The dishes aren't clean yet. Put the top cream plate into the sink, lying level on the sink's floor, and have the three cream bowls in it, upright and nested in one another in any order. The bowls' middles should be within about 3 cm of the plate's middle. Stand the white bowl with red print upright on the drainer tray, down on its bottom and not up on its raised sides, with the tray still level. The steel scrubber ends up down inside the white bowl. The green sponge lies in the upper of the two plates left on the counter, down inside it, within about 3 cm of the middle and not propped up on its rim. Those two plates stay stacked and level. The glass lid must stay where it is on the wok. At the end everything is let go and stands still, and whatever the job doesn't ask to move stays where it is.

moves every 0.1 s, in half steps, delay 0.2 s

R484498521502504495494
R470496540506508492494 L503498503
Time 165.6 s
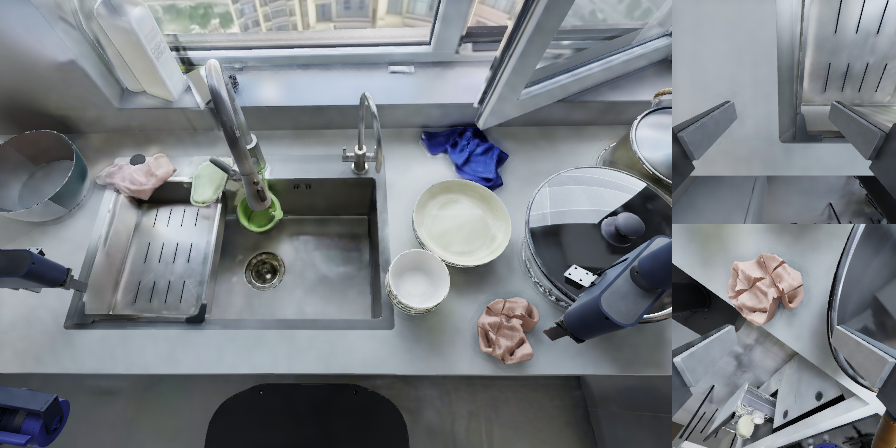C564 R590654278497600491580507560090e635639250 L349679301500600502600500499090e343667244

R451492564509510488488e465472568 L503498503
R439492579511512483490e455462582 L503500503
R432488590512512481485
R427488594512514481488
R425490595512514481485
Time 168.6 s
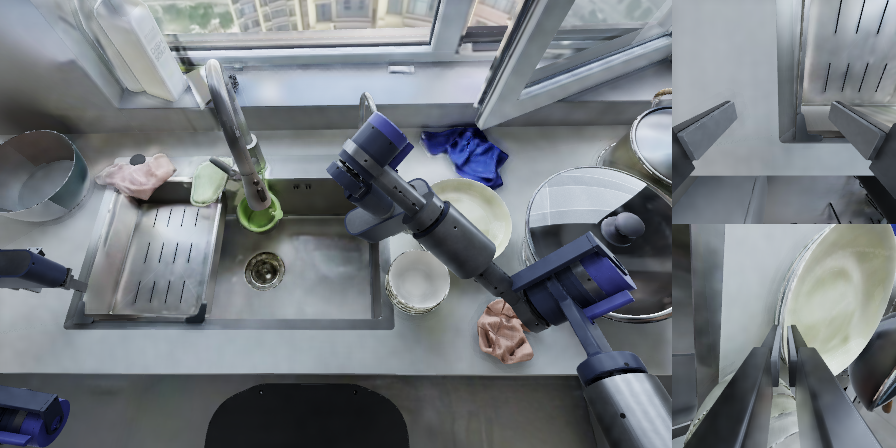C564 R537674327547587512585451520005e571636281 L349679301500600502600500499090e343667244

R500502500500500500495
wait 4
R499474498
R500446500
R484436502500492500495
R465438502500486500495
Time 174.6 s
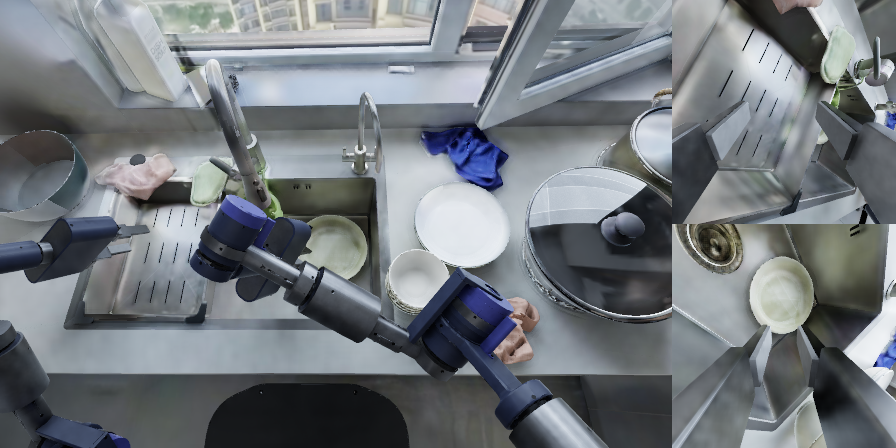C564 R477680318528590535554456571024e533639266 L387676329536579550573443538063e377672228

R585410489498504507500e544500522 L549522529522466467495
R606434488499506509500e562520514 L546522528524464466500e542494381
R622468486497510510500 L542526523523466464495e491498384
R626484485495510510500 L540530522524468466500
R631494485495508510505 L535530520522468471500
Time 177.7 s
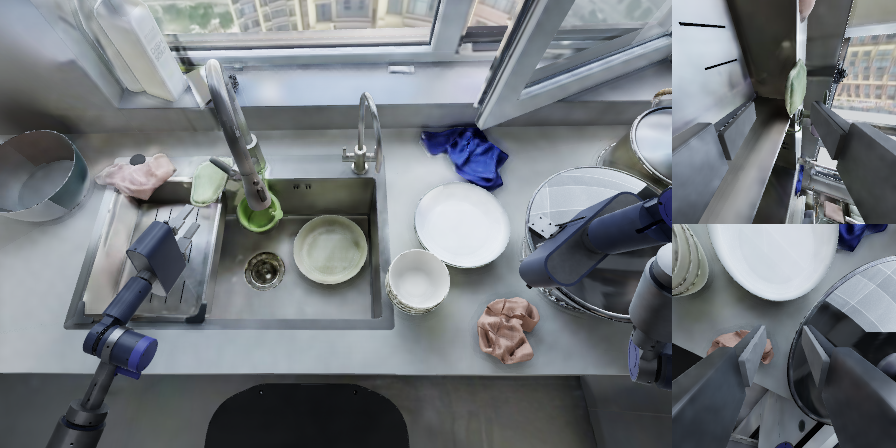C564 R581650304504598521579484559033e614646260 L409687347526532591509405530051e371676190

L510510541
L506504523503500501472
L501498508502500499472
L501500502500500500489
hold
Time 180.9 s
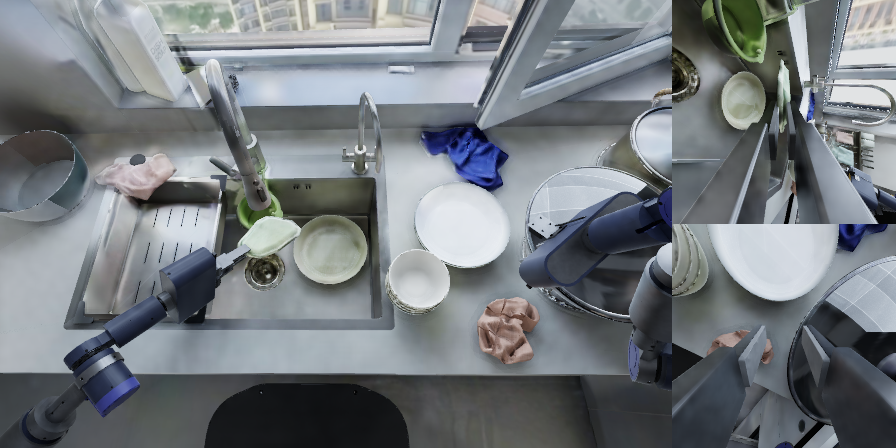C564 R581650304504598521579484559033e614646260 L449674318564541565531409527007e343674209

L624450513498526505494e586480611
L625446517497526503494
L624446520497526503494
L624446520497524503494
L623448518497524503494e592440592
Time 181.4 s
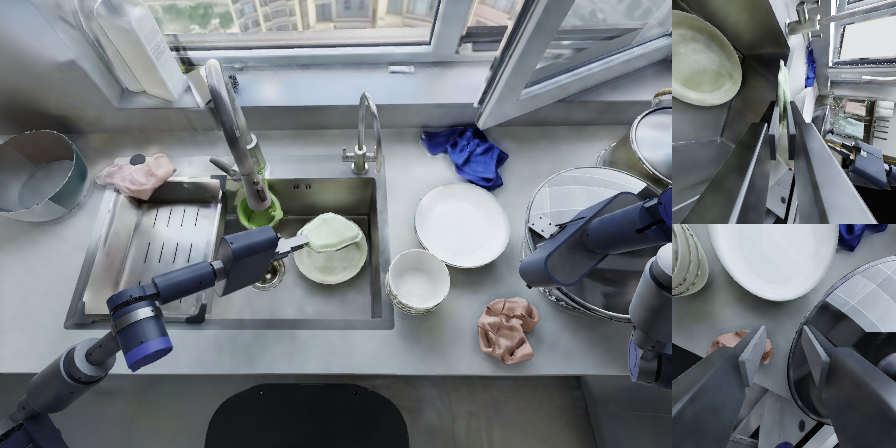C564 R581650304504598521579484559033e614646260 L482664320576547545542412521007e359668240

L623448518497526503494e592430586
L627456516497524503494
L628464518499520503494
L629478517498516501494
L630492519498512501494
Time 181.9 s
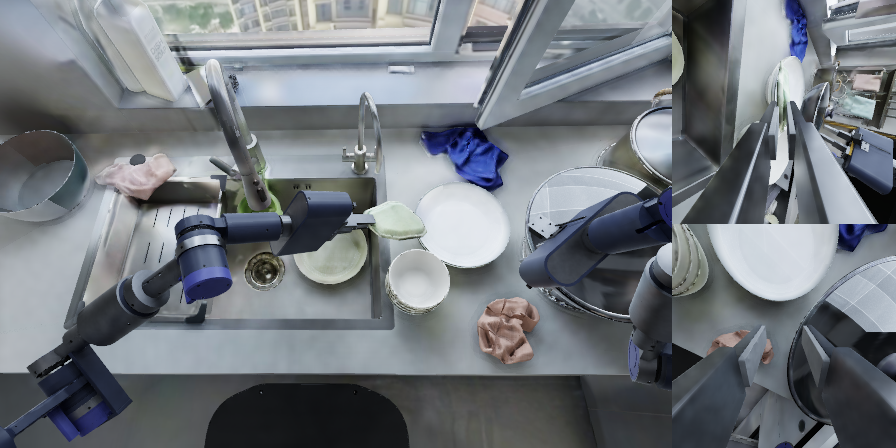C564 R581650304504598521579484559033e614646260 L511654324582551527549414515007e380653262

L621504516498508501494e585414529
L607512513e578416521
L577514513
L556512508
L527506503
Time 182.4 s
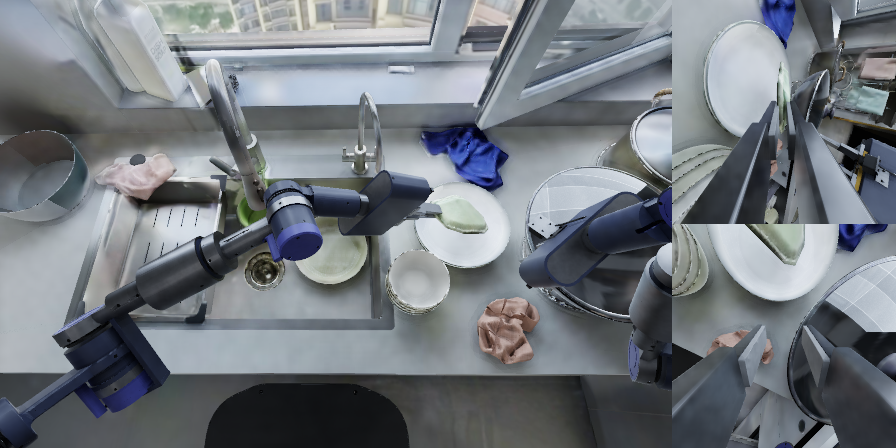C564 R581650304504598521579484559033e614646260 L545655329583552517551415511006e404631271

L508498499e503486508
Le496492508
hold
hold
hold
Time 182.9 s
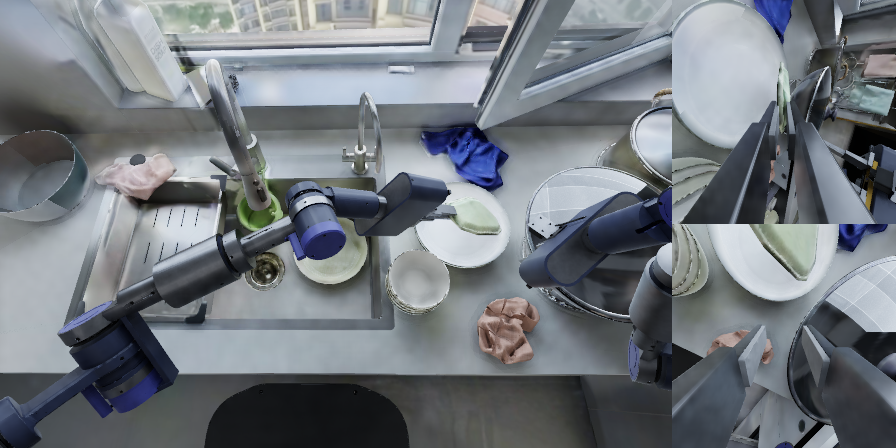C564 R581650304504598521579484559033e614646260 L550656329583552517551415511006e410626271

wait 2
L507514502500502500494
L512528504
L512534504501502502507
L513534502e513480502
L504540501498500507514e513474506
L496546501497500514508
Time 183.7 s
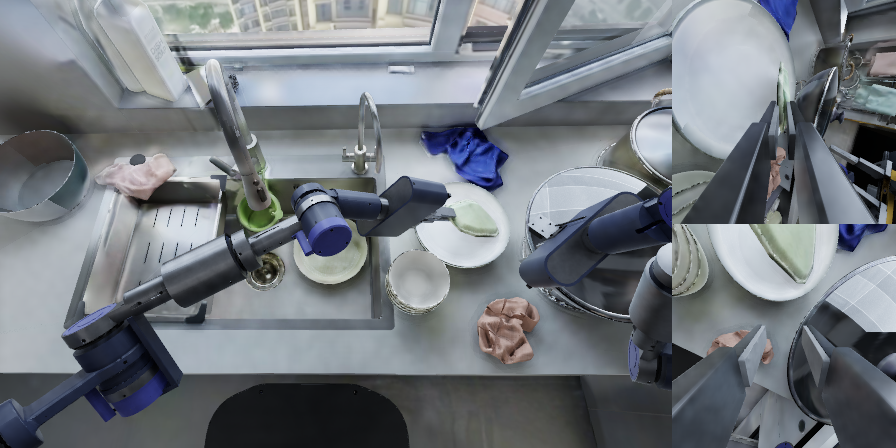C564 R581650304504598521579484559033e614646260 L552662330584553516552415510007e413624270

L494544502497500516512
L497542499499500515511
L485518499497500522519
L474492499494500530516
L474474499496500525507
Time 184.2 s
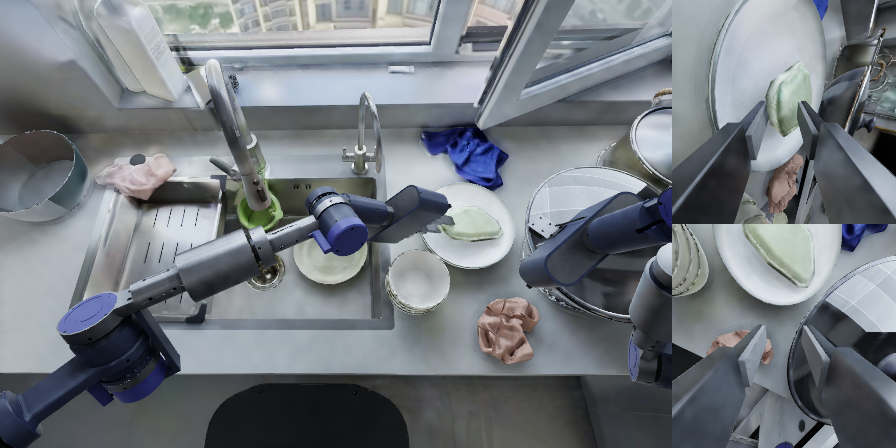C564 R581650304504598521579484559033e614646260 L551673330576564515563423512033e418614271

L473466501500500517500
L485480499501500508500
L495494504
hold
hold
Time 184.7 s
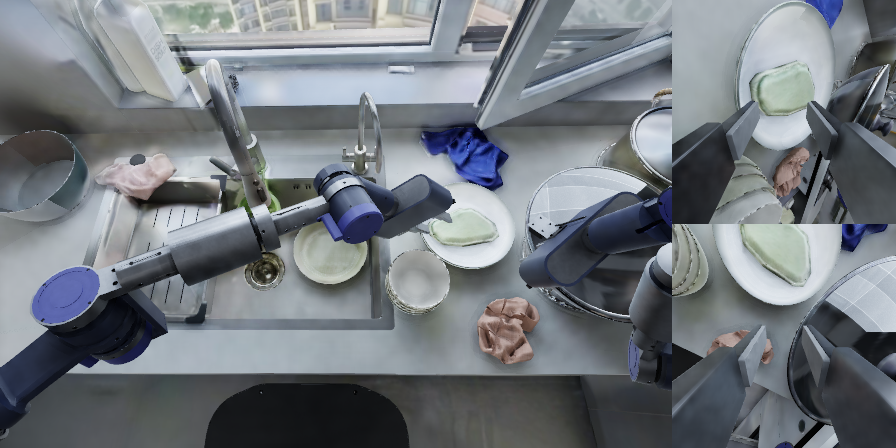C564 R581650304504598521579484559033e614646260 L547668328565575512573434514045e419601276

L494474496
L490448491
L476438479498496507500
L463436462495490515500
L447444440492484526500
L438454420489480534500
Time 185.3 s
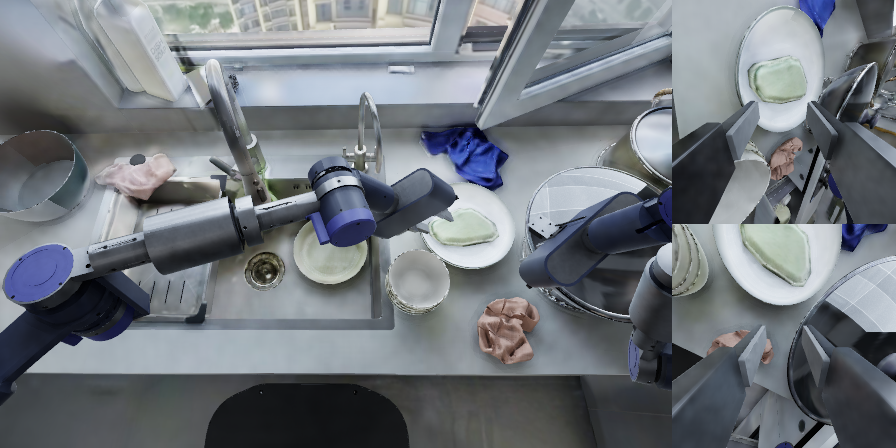C564 R581650304504598521579484559033e614646260 L543658324562577512575437518045e414595281

L434470411489478534500
L435482406491478533500
L441496413491482529491
L448506421492486524491
L461510439494490519494
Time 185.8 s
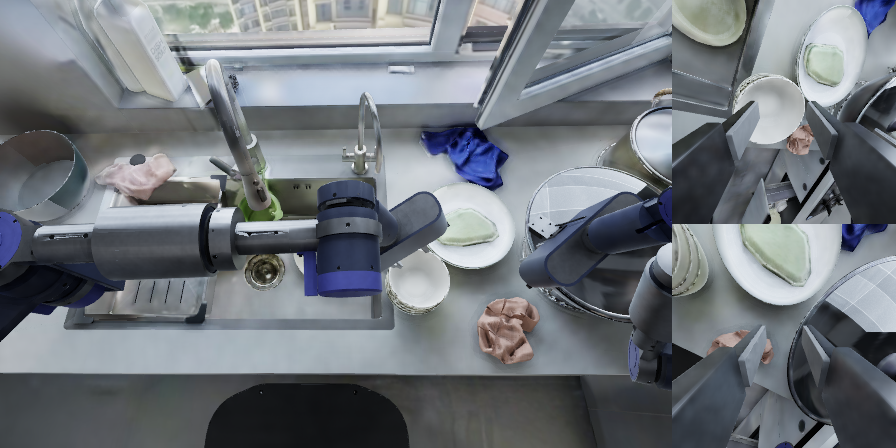C564 R581650304504598521579484559033e614646260 L527650303535593513584463540043e413581283

L473508454496492512500
L486504478498496505500
L496500495
Le502490499
hold
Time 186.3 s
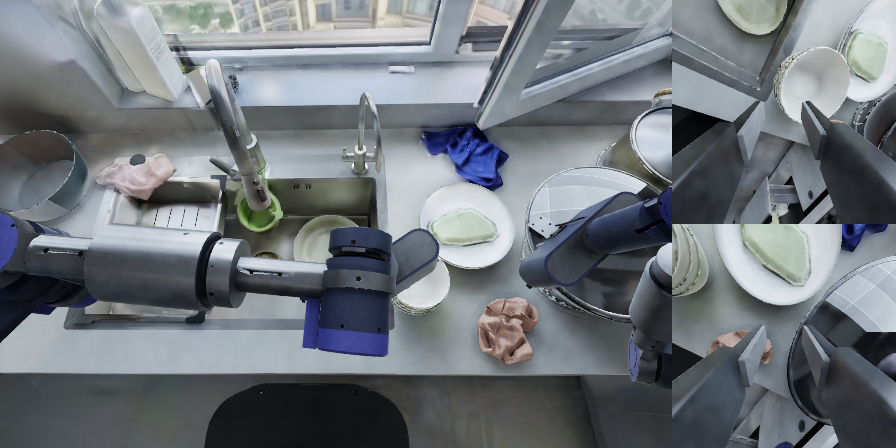C564 R581650304504598521579484559033e614646260 L519651290522597511584475548035e415578282

hold
hold
hold
L502522506501500502493
L504542511503500501493
L505544509503500501494
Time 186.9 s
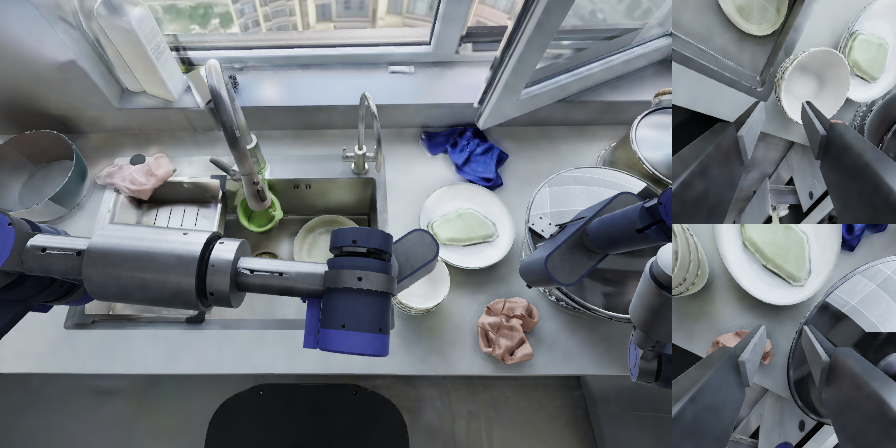C564 R581650304504598521579484559033e614646260 L519652290522597511584476548033e415577282

L506538504
L508534504500500500495
L508534504
L504520501498500501476
L500506500498500501477
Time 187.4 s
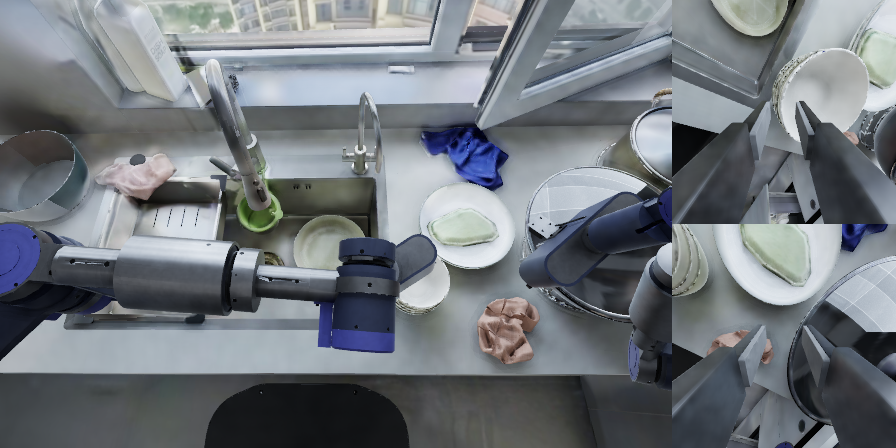C564 R581650304504598521579484559033e614646260 L520662293521597512584476548023e417582280

L498500501500500500493
L500500500500500500493
L500500500500500500493
hold
hold
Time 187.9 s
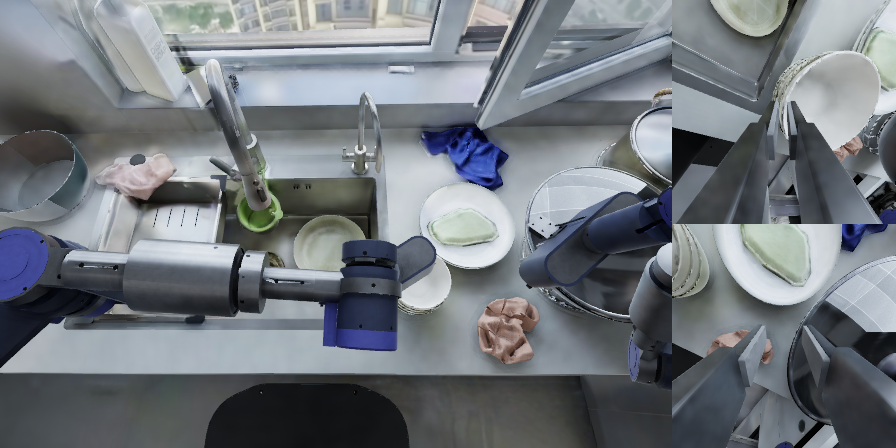C564 R581650304504598521579484559033e614646260 L520664293520597513585476547008e418583280

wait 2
L500474500
L502448499
L494434502
L484432503
L446458511500498500493
L411482519
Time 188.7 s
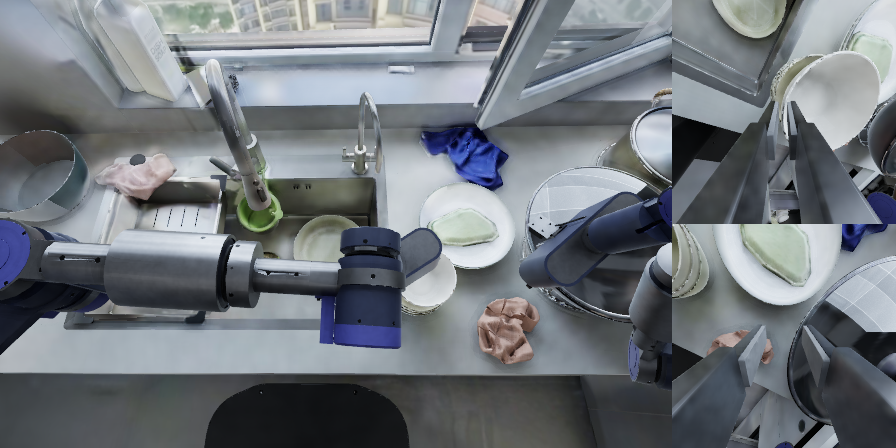C564 R581650304504598521579484559033e614646260 L520654292521597512585476547008e415578281

L388500525502496499493
L378510527502494499493
L374512528e379542547
L373512526500496500493e379552537
L375516524498494501493
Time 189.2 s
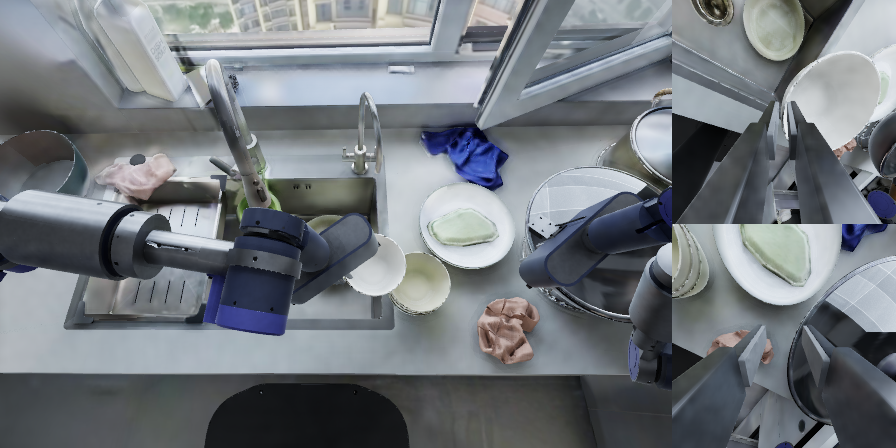C564 R581650304504598521579484559033e614646260 L495650297521597513583475549008e392577293

L375516524500494500493
L375514524
L374516522500494500493e379552499
L375516519500494500493e379560488
L374520517498496501493
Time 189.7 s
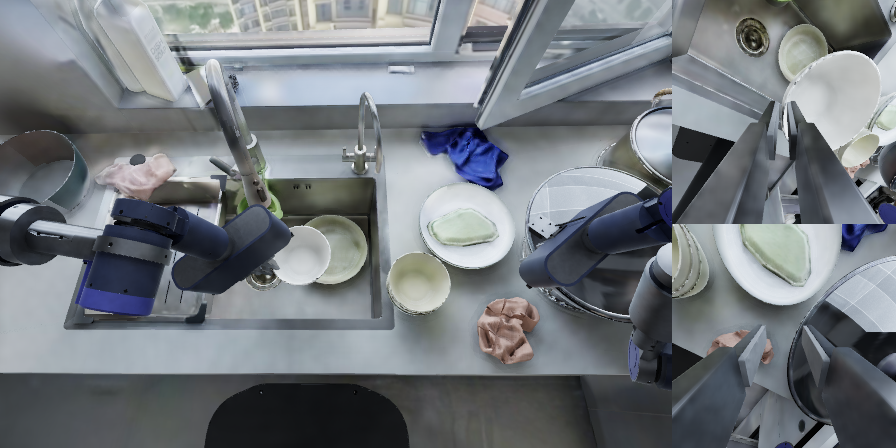C564 R581650304504598521579484559033e614646260 L462654303520597514581475553008e360586299

L374520517500496500493
L374520515500494500493e378548461
L373522513500494500493e383554451
L373522513500494500493
L376532517
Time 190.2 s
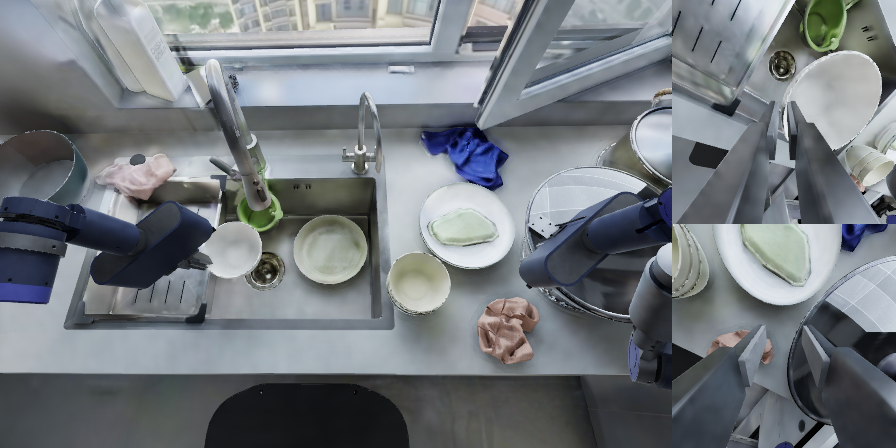C564 R581650304504598521579484559033e614646260 L429659307520597515579475556008e329598292

L381542519498496501493e395540427
L400558519e420548431
L419570516500496500493
L438576516
L451578517
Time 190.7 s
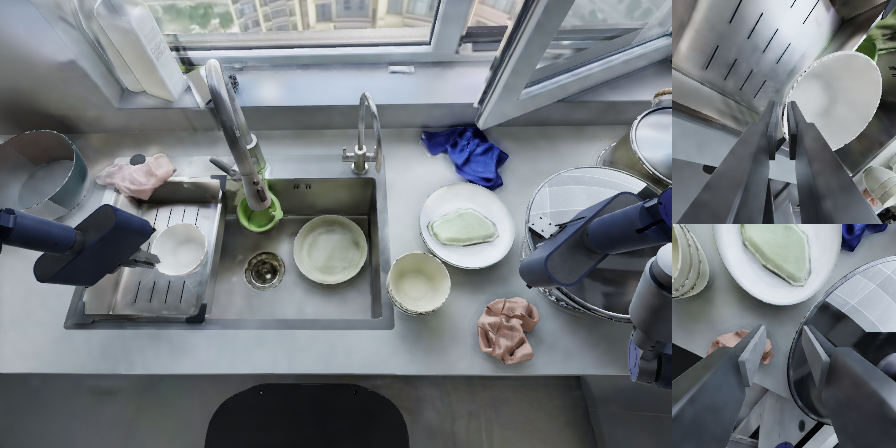C564 R581650304504598521579484559033e614646260 L402668311519597515578476558008e304607277

L469564513e484536467
L478550510e493538475
L491526503
L496508499
hold
